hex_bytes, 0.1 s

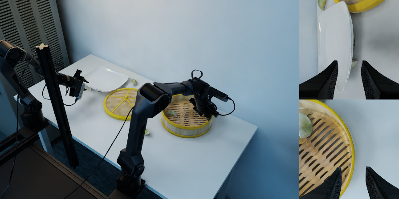R 256 850 922, 27 93 24, 69 -1 -73, 35. L -349 887 1199, 52 64 57, -30 76 -58, 34. Camera 978, 0 63 77, 100 0 0

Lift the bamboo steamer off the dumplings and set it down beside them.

7FC80081A7FE7F67FAA9680180C8147F480280FA84
